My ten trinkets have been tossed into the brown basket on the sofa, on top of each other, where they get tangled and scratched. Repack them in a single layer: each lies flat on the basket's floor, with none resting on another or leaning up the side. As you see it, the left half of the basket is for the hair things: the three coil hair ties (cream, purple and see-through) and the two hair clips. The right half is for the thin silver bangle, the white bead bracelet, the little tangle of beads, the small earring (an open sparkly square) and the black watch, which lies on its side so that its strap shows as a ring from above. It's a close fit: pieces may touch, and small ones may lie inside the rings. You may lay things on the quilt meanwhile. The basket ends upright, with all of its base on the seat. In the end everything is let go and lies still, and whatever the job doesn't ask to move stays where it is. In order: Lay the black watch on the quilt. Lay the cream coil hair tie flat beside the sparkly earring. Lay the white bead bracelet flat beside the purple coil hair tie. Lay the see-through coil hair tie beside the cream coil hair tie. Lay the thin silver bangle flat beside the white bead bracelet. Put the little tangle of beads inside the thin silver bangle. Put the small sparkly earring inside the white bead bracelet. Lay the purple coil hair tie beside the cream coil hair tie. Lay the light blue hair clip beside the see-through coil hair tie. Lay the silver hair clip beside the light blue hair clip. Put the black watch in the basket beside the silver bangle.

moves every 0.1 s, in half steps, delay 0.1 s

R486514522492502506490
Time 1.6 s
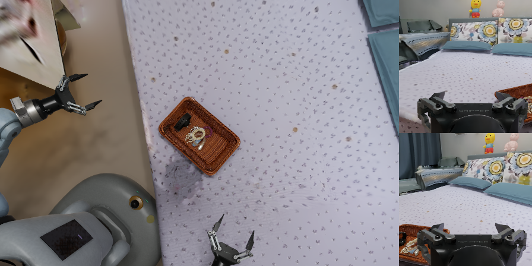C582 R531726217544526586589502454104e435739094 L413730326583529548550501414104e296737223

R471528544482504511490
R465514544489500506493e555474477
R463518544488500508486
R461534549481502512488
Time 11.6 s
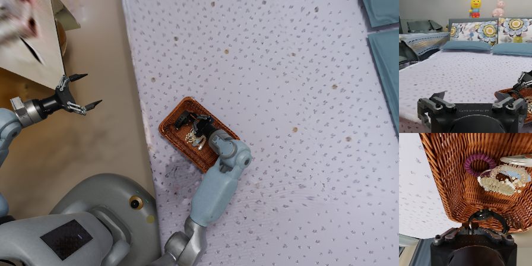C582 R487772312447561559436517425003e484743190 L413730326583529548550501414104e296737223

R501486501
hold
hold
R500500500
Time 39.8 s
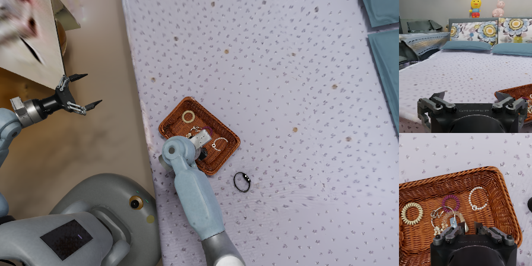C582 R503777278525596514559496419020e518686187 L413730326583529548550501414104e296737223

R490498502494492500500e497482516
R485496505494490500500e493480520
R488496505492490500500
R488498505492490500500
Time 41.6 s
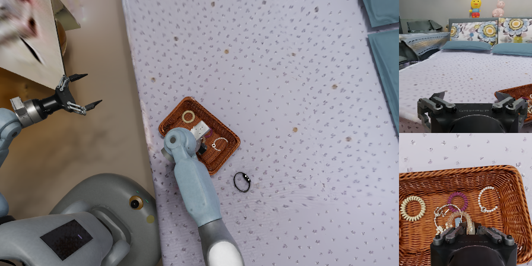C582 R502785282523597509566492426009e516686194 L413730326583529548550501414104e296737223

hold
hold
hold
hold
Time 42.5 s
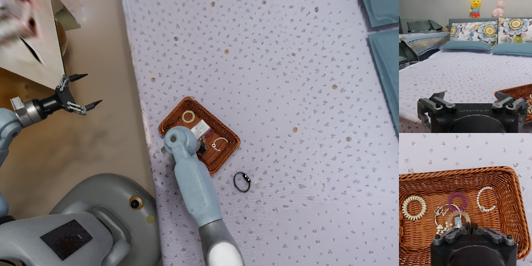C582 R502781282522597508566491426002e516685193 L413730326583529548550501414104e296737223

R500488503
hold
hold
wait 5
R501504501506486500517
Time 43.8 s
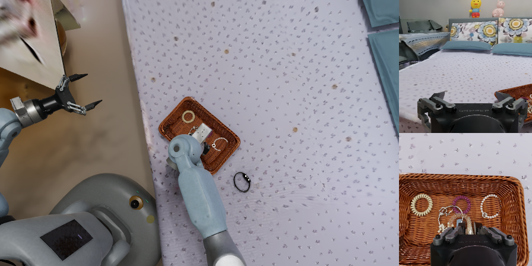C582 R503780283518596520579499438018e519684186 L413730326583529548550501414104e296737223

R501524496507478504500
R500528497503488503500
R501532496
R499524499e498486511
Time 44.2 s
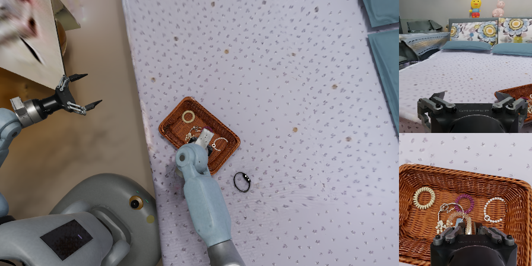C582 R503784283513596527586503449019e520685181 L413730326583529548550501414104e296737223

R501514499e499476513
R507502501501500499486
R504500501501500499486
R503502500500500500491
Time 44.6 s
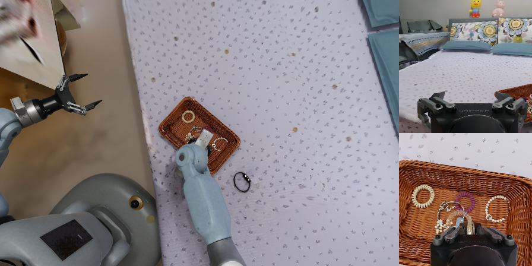C582 R503786283512596527586503449012e520683182 L413730326583529548550501414104e296737223

R501502499500500500495
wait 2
R503490500
R503478500
R499460501
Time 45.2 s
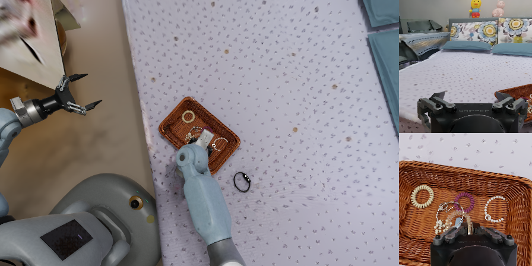C582 R503786283512596526586503449010e520682182 L413730326583529548550501414104e296737223

R497448503e501462499
R497464506e501470501
R500486503
R497502497
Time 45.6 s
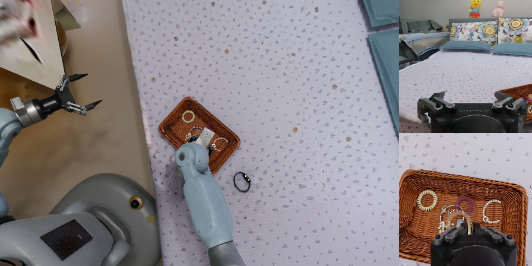C582 R503778284513596527586503449010e521678182 L413730326583529548550501414104e296737223

hold
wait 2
R475502513494506500490
R450502525492514500490
R434500540492514500490
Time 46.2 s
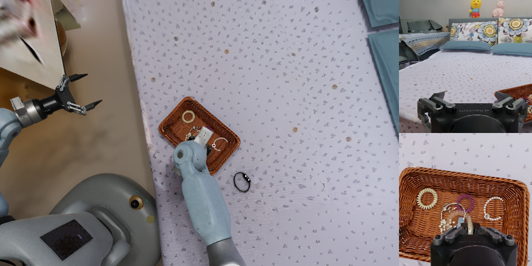C582 R500779284513596523584502446010e519678185 L413730326583529548550501414104e296737223

R440502537492516500490
R447504535492516500490e468538563
R455514529494514500490e470550551
R462524525494512503490
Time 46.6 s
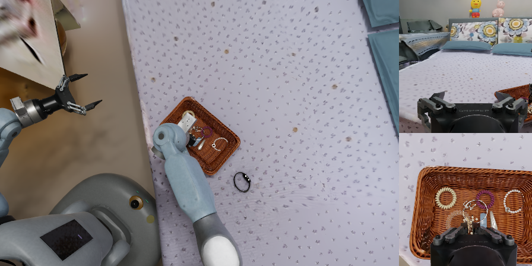C582 R488780291515597516578498437010e513681199 L413730326583529548550501414104e296737223

R468524517493510502490
R478516518497508500490
R484512512e485532514
R493514505e492536503
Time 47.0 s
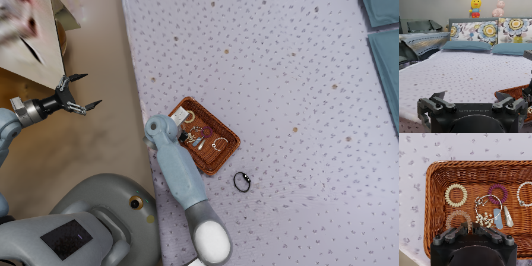C582 R482784294516598512574497433010e508687206 L413730326583529548550501414104e296737223

R494518503
R499516501
R499514501
R499516501
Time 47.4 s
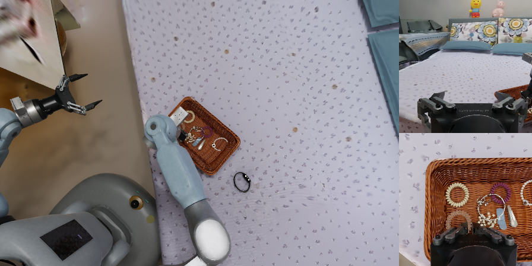C582 R481786295515598512574497432010e508691206 L413730326583529548550501414104e296737223

R499518501
R500514500e493520502
R500508500e496518499
hold
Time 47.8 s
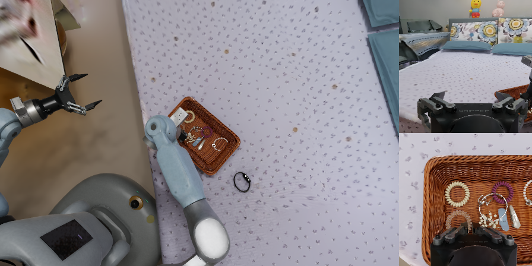C582 R481789295515598512574497432010e507693206 L413730326583529548550501414104e296737223

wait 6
R501502501
R501502501499502499514
R500500500500502500508
R497494500500500500506
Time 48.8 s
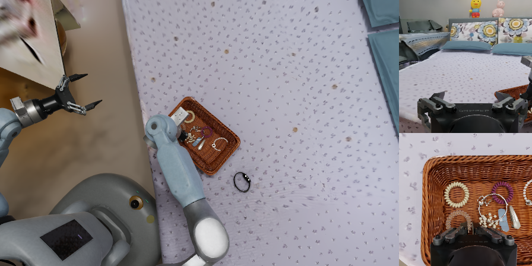C582 R482789295516598512573496432014e507694206 L413730326583529548550501414104e296737223

R499490499
R506464497500496500500
R513442498501492501500
R521452500503492500500
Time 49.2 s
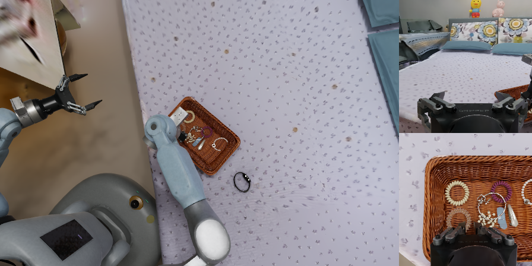C582 R481787294515598511574496433018e507693206 L413730326583529548550501414104e296737223

R517478499503492500500
R514492496501492499500
R517492496501494499500
R515492498501494499500
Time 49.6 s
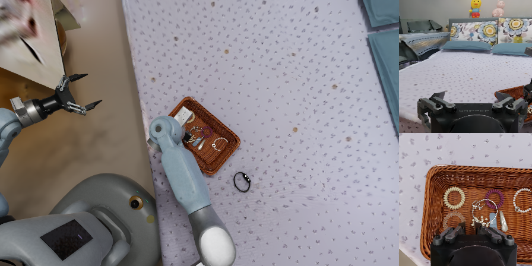C582 R485781294514598514578498437018e510690202 L413730326583529548550501414104e296737223

R515494498501494499500
R513494498
R507498498e504484498
Re501484501
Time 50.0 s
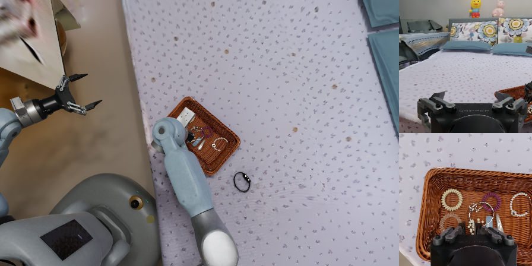C582 R487780293514598515580498440018e512689200 L413730326583529548550501414104e296737223

hold
hold
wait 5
R508520510
R515540519
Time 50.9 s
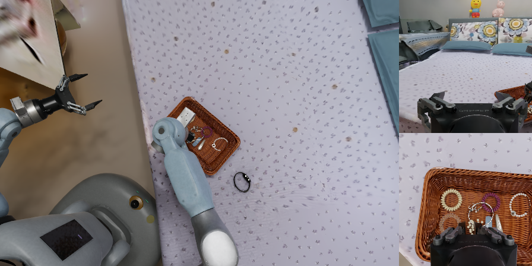C582 R488780294514598516580498440018e512687201 L413730326583529548550501414104e296737223

R513550512
R509544505
R504528501
R501514499
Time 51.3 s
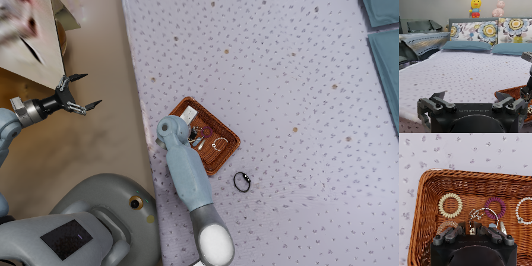C582 R490788297514598516580498440018e510690203 L413730326583529548550501414104e296737223

R501506499500498500482
R499504499500498500482
R500504497499500501490
R500504497
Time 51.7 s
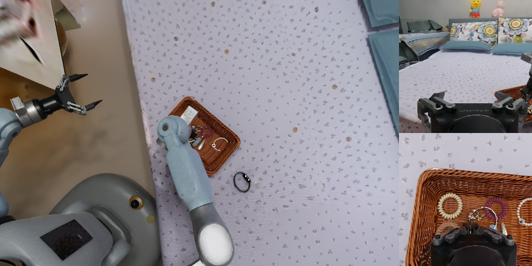C582 R490788297514598516580498440003e510691203 L413730326583529548550501414104e296737223

hold
hold
R500490497
R500480497
R500458503
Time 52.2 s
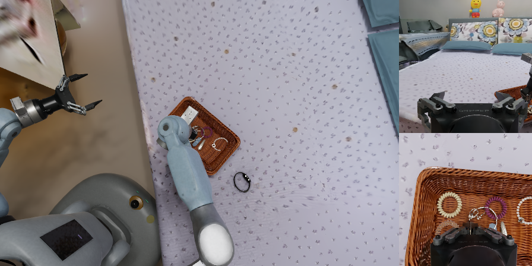C582 R490788296514598515580498440003e510691203 L413730326583529548550501414104e296737223

R500442506
R500458506
R502482504
R499496501
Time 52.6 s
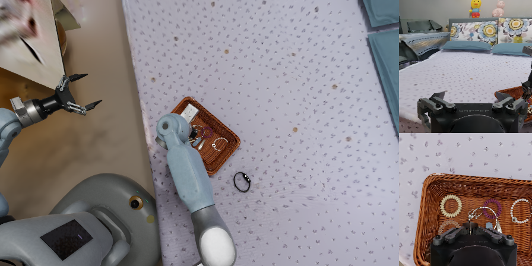C582 R490781296514598515580498440003e511687202 L413730326583529548550501414104e296737223

R499496501
R500496500
R501496501
R501496501
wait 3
R513500474503490500497
R526502448504482501497
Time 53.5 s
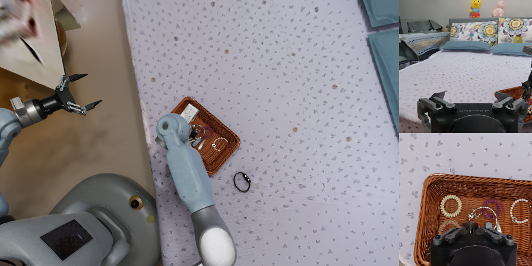C582 R490780296513598516581498441003e512687201 L413730326583529548550501414104e296737223

R522504455501486501497
R510504456501484501497
R516502447504480501497
R533506427503480503497e532474416
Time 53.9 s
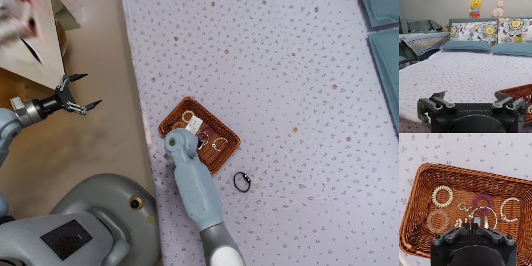C582 R495780287511597520587500451003e517686190 L413730326583529548550501414104e296737223

R512504457502486504497e517466454
R514508461501488501497
R515514462503484500497
R520522454501486501497
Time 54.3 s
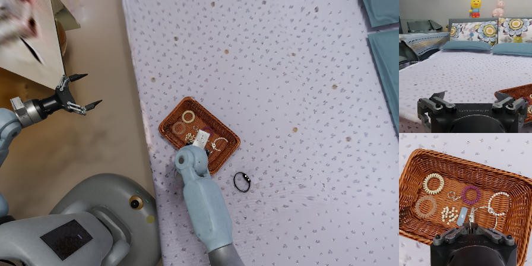C582 R500781278507597524592503461003e521681178 L413730326583529548550501414104e296737223

R507520463500488503497e507468471
R504514471499494501497e504456490
R509512487
R504518496
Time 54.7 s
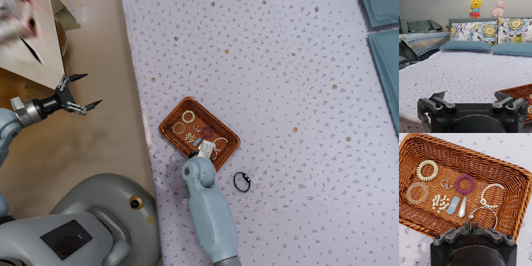C582 R502784271504597524595504468003e523677172 L413730326583529548550501414104e296737223

R500520497e498476514
R500520497e495466520
R507514498
R507516495
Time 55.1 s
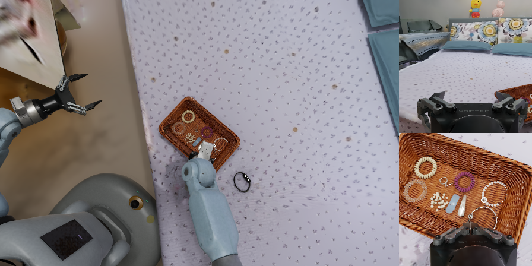C582 R502787271504597524595504468003e522674175 L413730326583529548550501414104e296737223

R504516498e495480514
R500514497e495478514
R506504500
R503502500
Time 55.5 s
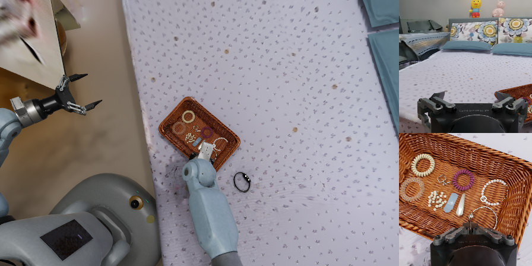C582 R502789271504597524595504468003e522671177 L413730326583529548550501414104e296737223

hold
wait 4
R501502499500500500514
R501500499500500500507
R501496499500500500505
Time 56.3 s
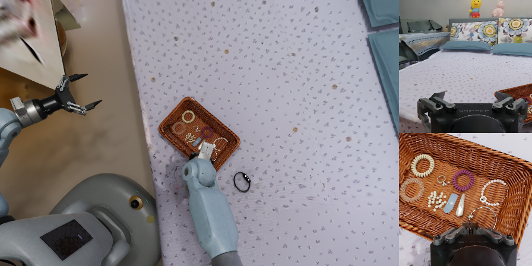C582 R502789271504597524595504468007e522670177 L413730326583529548550501414104e296737223

R503494497e494462513
R500470497501484499500e492442506
R499448499501468496500
R493450505501464499538
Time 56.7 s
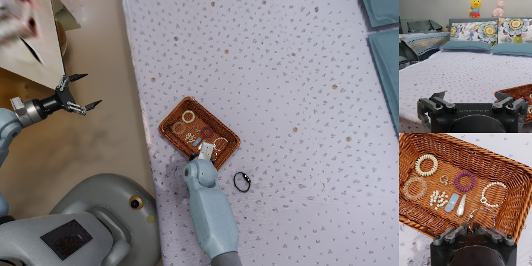C582 R502786271503597525597503475010e521664178 L413730326583529548550501414104e296737223

R486462512500462500538
R481476521500462500528e482456529
R482484529501462499510e477452544
R482494529501462496500
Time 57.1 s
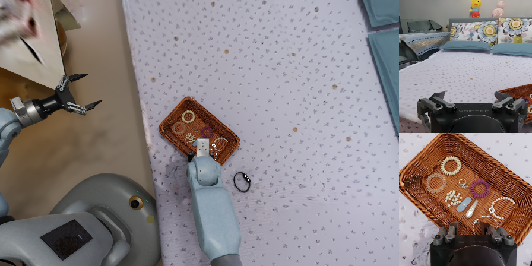C582 R498779274496597525600503503047e519657180 L413730326583529548550501414104e296737223

R482498532501464496500
R487498521501478499500e478472539
R488500519500482500500e472466542
R492498517500478497500
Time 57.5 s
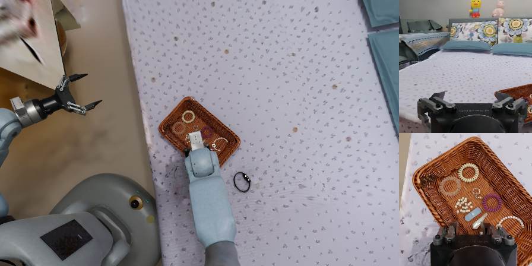C582 R494779279492596525597502525048e515652188 L413730326583529548550501414104e296737223

R488496522500478497500
R494498513499488499500e473472533
R494498513500490500500e468466536
R496498510501486499500
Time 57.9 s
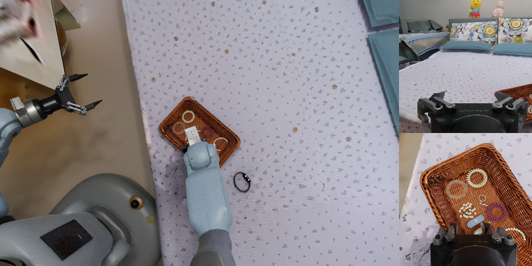C582 R492779282489597523593501537048e510648195 L413730326583529548550501414104e296737223

R496498510501486499500
R492498512501488499500
R491498513501488499500e479486527
R492498509500490500500e479486524
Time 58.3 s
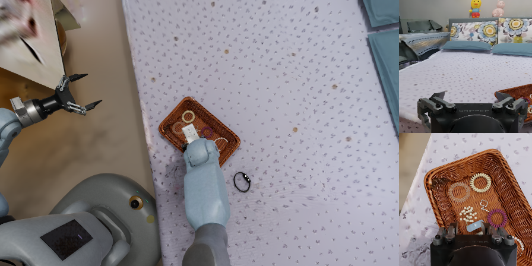C582 R490779284488596523589500546048e507646199 L413730326583529548550501414104e296737223

R499498504
R503498503
hold
hold
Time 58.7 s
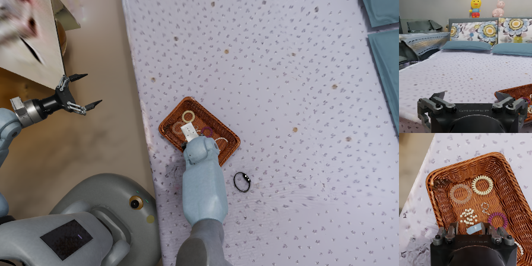C582 R490779285487597523588500548048e505645202 L413730326583529548550501414104e296737223

hold
R493522507
R489544515
R488550511
R493540507
R497524506
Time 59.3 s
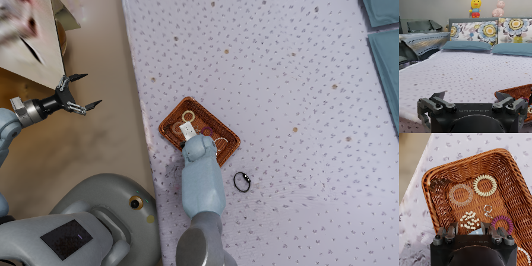C582 R489786287487597523587500549048e504649205 L413730326583529548550501414104e296737223

R499512501
R500504500500500500472
R500502500500500500472
R500502500500500500479
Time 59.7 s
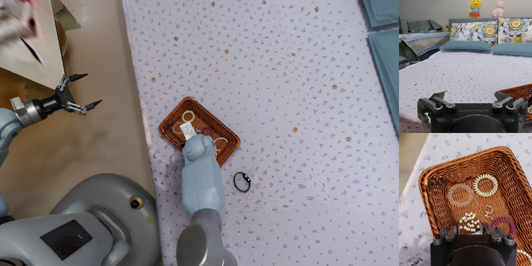C582 R489788288487597523587500549034e504651206 L413730326583529548550501414104e296737223

R500502500500500500492
R500502500500500500492
R500500500500500500492
R500488500
R500476500
R500450500
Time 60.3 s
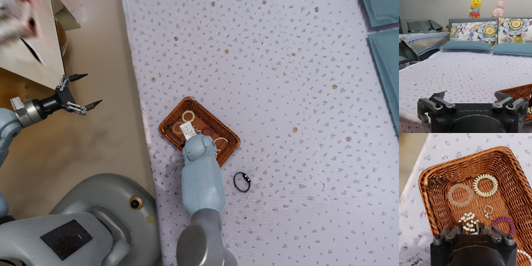C582 R489788288487597523587500549028e504650206 L413730326583529548550501414104e296737223

R497430500e503462473
R497450503e503476479
R496482502
R496500496
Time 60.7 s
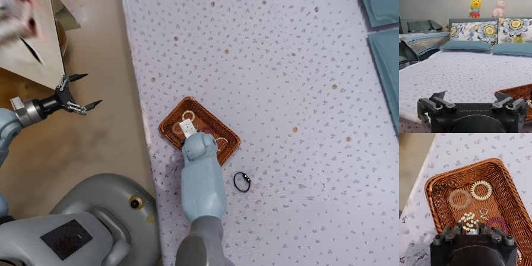C582 R489778288488596523587500548028e505645202 L413730326583529548550501414104e296737223

R497500497
hold
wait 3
R522500479500510500490
R545500459500522500490
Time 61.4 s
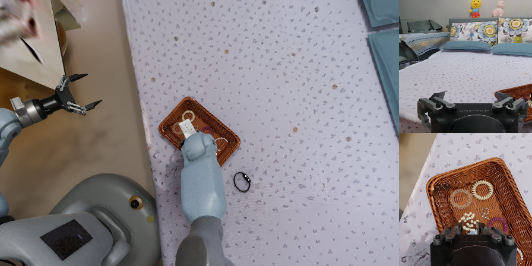C582 R489778287487597523588500548028e505645202 L413730326583529548550501414104e296737223

R538502467499516499490
R534502466499514499490
R543500461500522500490e506482473
R558502450500526500490e505478467
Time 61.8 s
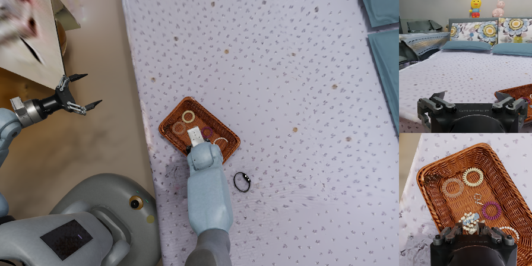C582 R497778280491597524594500535028e508644195 L413730326583529548550501414104e296737223

R550508456499522499490
R541512464499518499490
R532514470500516500490
R526512475500514500490e494488497
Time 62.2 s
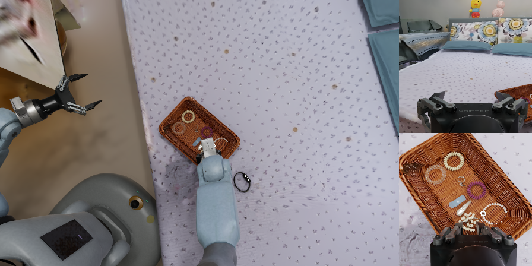C582 R506780272495597525598500521028e510642190 L413730326583529548550501414104e296737223

R515508484500508500490e486482512
R510510492
R507516498
R504520498
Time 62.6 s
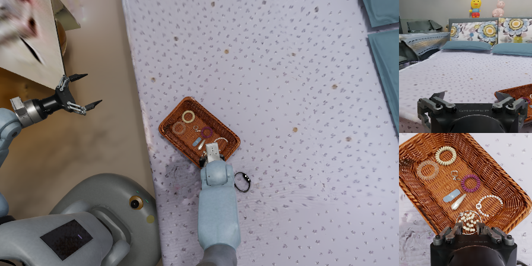C582 R509781270496597525599500516028e509640190 L413730326583529548550501414104e296737223

R506518500e492502517
R506516500e492502517
R506514500
R507514501
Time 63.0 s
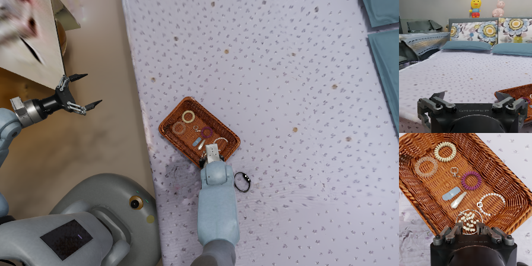C582 R509785269495597525599501516028e509642192 L413730326583529548550501414104e296737223

R504510501
R506504500
R504500501
R504500501
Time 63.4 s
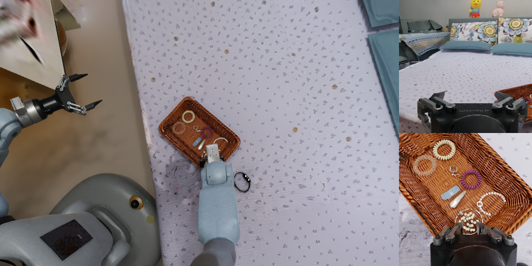C582 R509787269496597525599500516028e509643193 L413730326583529548550501414104e296737223

R504500501
R504500501
R503500503
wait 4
R500506500
R497510500
R496512499
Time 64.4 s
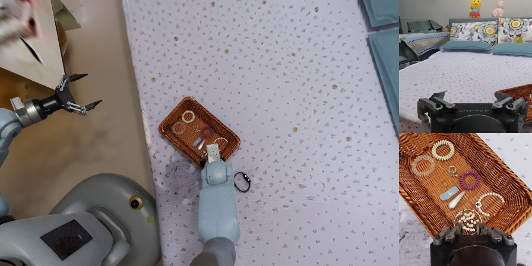C582 R509787270496597526599500516028e509643193 L413730326583529548550501414104e296737223

R497510500
R500506500500500500514
R500502500500500500508
R499496499500500500505
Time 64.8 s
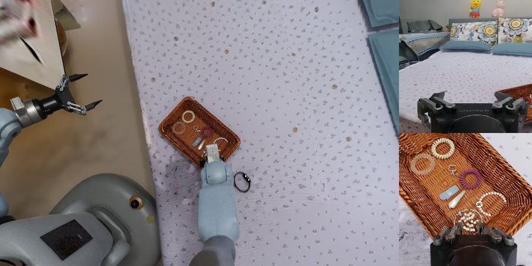C582 R509788270496597525599500516033e509644194 L413730326583529548550501414104e296737223

R499492499
R496464502
R494438503
R482446532
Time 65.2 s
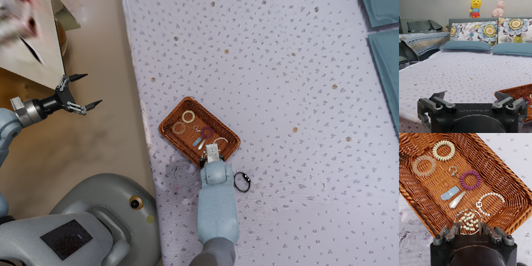C582 R509784270496597525599500516036e508642194 L413730326583529548550501414104e296737223

R469472555501496501500
R462486566501494501500
R468492563
R469496558501496501500
